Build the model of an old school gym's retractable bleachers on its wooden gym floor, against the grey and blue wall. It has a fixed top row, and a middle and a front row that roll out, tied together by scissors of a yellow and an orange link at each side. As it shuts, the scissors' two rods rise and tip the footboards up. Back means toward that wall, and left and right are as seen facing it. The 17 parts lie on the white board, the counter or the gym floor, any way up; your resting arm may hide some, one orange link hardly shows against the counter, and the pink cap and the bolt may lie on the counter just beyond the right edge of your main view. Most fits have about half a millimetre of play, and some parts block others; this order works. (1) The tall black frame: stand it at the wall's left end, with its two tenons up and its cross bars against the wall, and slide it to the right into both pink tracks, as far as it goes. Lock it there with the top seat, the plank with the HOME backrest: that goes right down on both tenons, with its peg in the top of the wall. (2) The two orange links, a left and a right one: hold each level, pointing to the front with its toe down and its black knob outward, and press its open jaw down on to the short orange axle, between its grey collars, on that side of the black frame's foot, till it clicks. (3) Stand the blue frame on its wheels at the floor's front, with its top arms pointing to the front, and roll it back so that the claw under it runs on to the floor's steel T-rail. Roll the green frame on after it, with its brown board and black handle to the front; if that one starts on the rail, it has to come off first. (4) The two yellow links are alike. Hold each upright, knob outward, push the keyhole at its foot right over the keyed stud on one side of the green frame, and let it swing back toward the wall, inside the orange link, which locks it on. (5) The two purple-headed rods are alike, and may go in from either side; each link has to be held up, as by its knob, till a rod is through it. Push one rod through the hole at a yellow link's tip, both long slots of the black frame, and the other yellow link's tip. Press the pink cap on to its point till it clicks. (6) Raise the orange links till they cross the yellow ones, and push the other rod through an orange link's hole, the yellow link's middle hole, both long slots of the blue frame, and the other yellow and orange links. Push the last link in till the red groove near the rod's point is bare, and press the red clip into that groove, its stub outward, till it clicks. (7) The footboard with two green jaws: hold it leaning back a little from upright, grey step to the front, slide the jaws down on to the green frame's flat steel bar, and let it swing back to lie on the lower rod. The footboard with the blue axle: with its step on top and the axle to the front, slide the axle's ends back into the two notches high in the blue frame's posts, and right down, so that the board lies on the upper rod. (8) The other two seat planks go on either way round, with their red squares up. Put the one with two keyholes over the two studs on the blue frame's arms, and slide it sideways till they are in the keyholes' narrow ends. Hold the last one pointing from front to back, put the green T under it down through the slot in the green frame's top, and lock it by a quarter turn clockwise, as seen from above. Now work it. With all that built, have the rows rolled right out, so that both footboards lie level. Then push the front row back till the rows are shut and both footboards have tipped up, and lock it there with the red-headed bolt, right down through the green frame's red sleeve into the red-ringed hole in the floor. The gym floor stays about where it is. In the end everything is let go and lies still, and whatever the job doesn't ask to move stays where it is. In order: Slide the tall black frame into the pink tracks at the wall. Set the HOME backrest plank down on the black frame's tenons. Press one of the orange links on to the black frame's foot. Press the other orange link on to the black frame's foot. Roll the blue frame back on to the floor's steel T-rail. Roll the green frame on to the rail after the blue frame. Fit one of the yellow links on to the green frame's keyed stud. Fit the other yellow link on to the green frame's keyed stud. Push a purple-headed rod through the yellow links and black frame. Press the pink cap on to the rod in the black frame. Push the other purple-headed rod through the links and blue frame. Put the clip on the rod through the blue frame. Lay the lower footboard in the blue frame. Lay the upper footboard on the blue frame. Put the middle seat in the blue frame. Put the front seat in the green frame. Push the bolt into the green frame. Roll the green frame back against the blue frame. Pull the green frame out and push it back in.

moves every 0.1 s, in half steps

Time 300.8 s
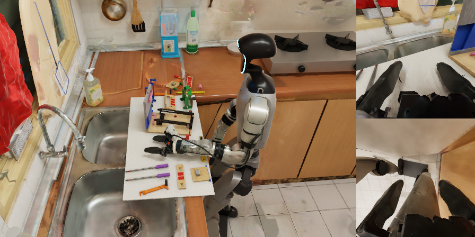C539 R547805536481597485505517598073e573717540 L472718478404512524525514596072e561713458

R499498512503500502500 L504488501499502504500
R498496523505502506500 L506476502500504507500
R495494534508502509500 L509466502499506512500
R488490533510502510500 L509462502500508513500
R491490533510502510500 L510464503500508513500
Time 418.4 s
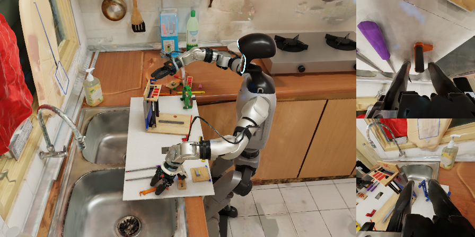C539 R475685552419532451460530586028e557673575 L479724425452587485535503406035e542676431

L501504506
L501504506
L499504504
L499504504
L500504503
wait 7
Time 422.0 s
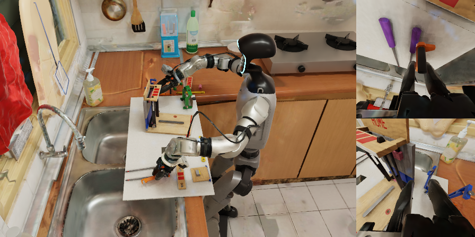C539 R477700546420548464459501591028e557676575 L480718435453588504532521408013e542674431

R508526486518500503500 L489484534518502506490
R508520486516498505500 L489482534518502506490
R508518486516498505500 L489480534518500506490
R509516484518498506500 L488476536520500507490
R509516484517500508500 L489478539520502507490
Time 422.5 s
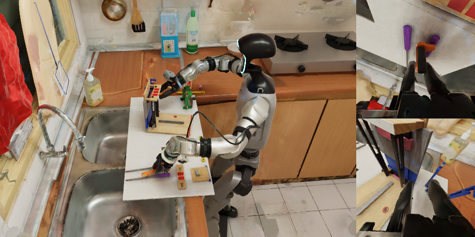C539 R479703543419549469459489590028e557677575 L479717442453587516530533411013e542676431

R511516486517500508500 L490478537520502507490
R509512484516498509500 L490478537520502507490
R510508483516498509500 L490476537520500507490
R510506483514498511500 L490476537521500506490
R512506481514498511500 L490474537521502506490
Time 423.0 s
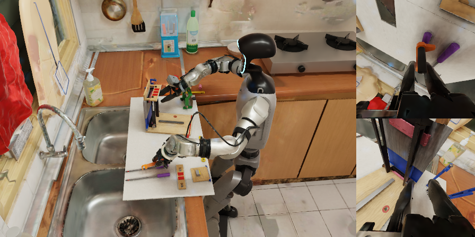C539 R481705540416547474459476588028e557679575 L479716450452583528528545415013e542677431

R510506483514498511500 L491476536519502504490
R508504486510498507500 L491476526514500505490
R510502487508498509500 L491476526514500505490
R511500486509500512500 L490474530516500505490
R512496481509498514500 L491474536519500504490
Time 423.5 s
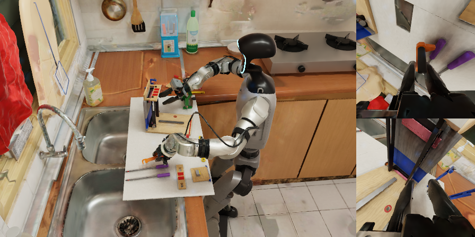C539 R483705537413543477461466586028e558680575 L479714456453580537527553420013e541678432

R513494480511498516500 L490472537521500506490
R513494480511498516500 L490470537521500506490
R511496486507500510500 L494476525514500505490
R511494486506500509500 L494476525515500504490
R514490485506500512500 L494476528518500503490
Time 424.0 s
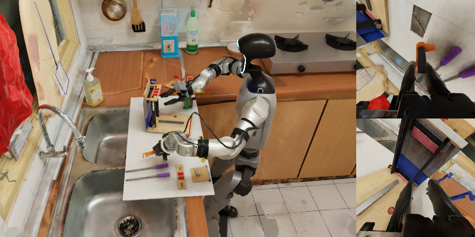C539 R485703534409535479464458583028e558681574 L479712462454576546526561426013e541680433

R517488480508498516500 L494474535520500503490
R519486482507498518500 L492472534522500504490
R518488483505500516500 L493474532520500503490
R511492488503500510500 L495472534520500503490
R506498492 L497472535522500501490
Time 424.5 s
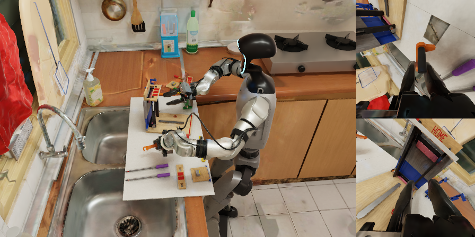C539 R488700531406527480469452582028e558682574 L479710469455570556527570434013e540681434

R502502497 L498472536523500500490
L498472536523500500490
L497476528519498502490
L497476528520498500490
L496474532521500498490
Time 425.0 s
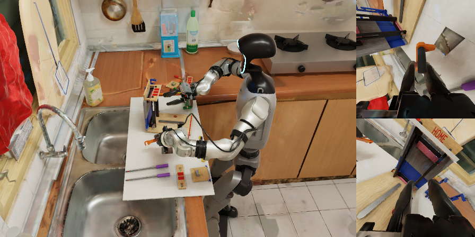C539 R488700530406527480469452582028e558683574 L480709475457564564529577443013e540683435

L498474536524500498490
L498474533524498498490
L498476533525498496490
L498474536525498496490
L498476536526498495490
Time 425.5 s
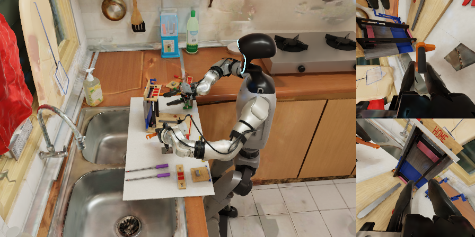C539 R488700530406527480469451581028e558683574 L481707483461554575533584457013e540687437

L498478529522498497490
L498478529522498497490
L499480532525498496490
L498478536526498495490
L497478530522498497490
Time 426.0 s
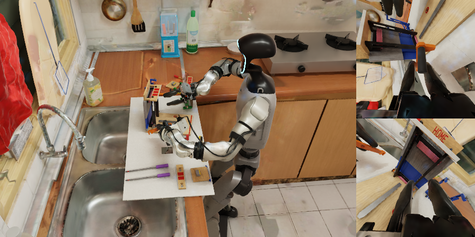C539 R488700530406527480469451581028e558683574 L482707490463544582539587471013e540690440

L497480528522498497490
L497482530524498495490
L499482532524498495490
L496484525519498494490
L496484519515498496490
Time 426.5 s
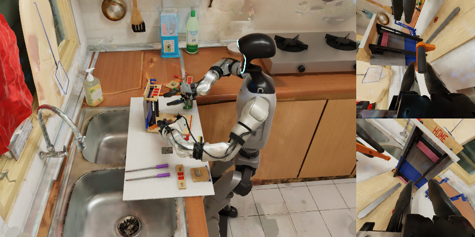C539 R488700530406527480469451581028e558683574 L483707496465535587544588483013e540693442

L496484519514498498490
L496484522514498498490
L497486520514498498490
L497486520513500500490
L498486519513500500490
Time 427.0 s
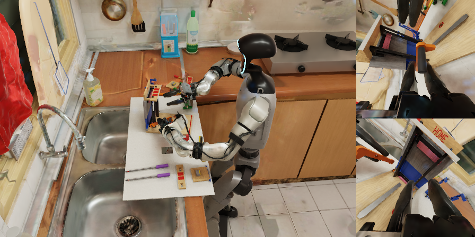C539 R488700530406527480469451581028e558683574 L483707499465529589546588490013e540695444

L498486516511500498490
L496484515510500500490
L498486513508500499490
L498486513508500499490
L496484512509498502490
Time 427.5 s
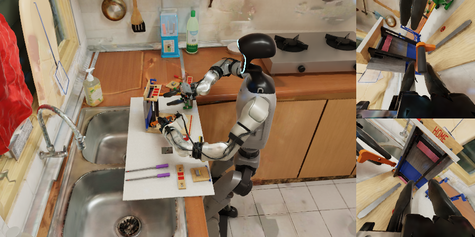C539 R488700530406527480469451581028e558683574 L483707502466525591549587494013e540696446

L496484512509498502490
L496486509506500502490
L497488508
L497490508
L497490508
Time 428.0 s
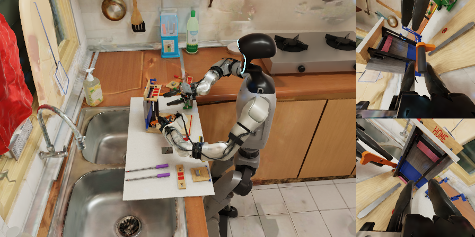C539 R488700530406527480469451581028e558683574 L483707503466523591550587497013e540697447

L496490509
L494490508
L494490508
L495492506
L497492508
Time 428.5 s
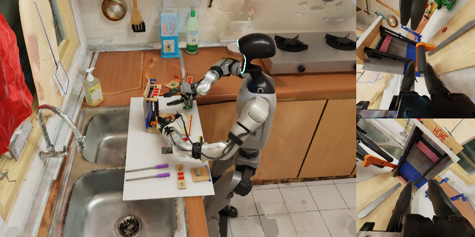C539 R488700530406527480469451581028e558683574 L483708503466523591550587497013e539697447

L497492508
L497492508
L497494508
L497492508
L497492508
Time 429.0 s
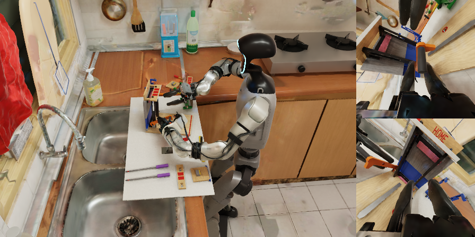C539 R488700530406527480469451581028e558683574 L483708504465522591549587498013e539697448

L498490506
L496488505
L496486505
L496486505
L498490503
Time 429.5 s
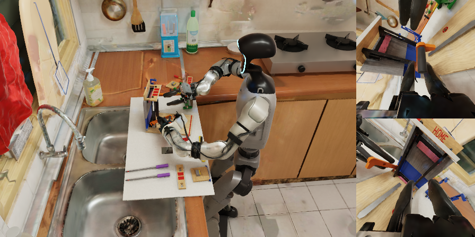C539 R488700530406527480469451581028e558683574 L483708505466522591549587497013e539697448

L499492502
L500494500
L498496499
hold
hold
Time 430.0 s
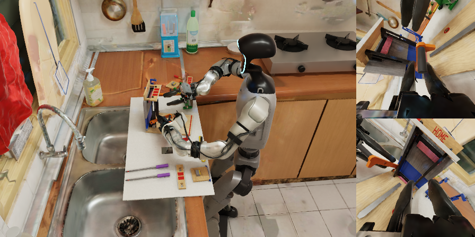C539 R488700530406527480469451581028e558683574 L482707505466522591548588497013e538697448

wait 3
L500504503
L500506503498498499490
L502508504
L505510504
L505510504
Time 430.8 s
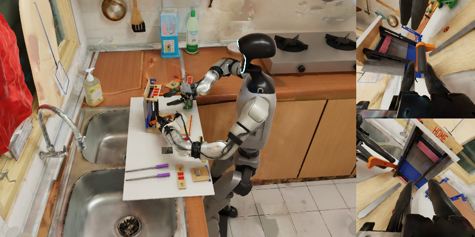C539 R488700530406527480469451581028e558683574 L482708505465522591549587497013e539697448

L506512502
L506510502
L506508502
L503506500
L501504496
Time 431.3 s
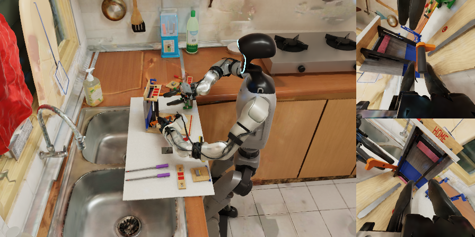C539 R488700530406527480469451581028e558683574 L483709504465522591549587497013e539697448

L501504496
L502504497
L503506500
L506510499
L506512499
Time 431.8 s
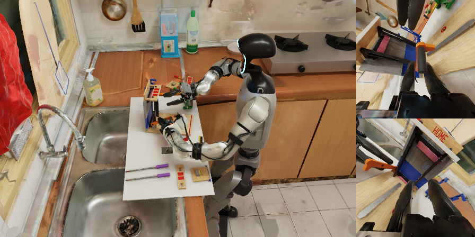C539 R488700530406527480469451581028e558683574 L483709504465522591548587498013e540697448

L507516500
L510520500
L510522500
L509520502
L509520502
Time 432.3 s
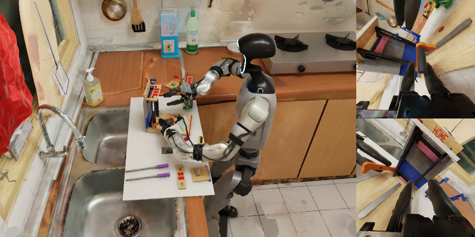C539 R488700530406527480469451581028e558683574 L484711504465521591548588498013e540698447

L509520502
L509518502
L509518502495502496490
L507516500495502496490
L507516500
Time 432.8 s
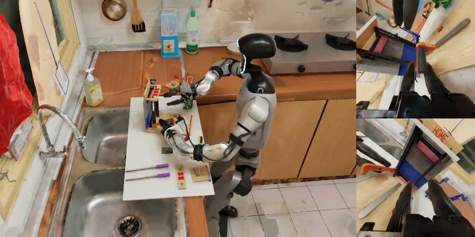C539 R488700530406527480469451581028e558683574 L485712504465521591548588498013e541698447

L507514500
L504508501
L502508501
L502506501
L502506501
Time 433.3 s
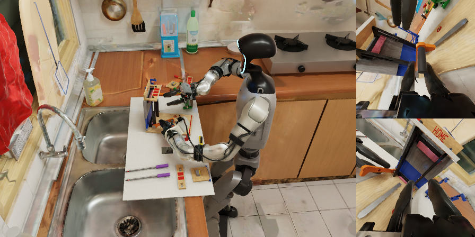C539 R488700530406527480469451581028e558683574 L485712504465521591548588498013e541699447

L502504501
L502504501
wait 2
L503506500500502510490
L503508500499502522490
L503506500501502518490
L501504498500502510490
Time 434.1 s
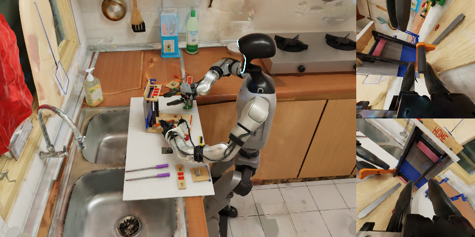C539 R488700530406527480469451581028e558683574 L485713504464518591540592498012e541699448

hold
hold
L500500500500500500523
L500500500500500500523
L496492499504498501517
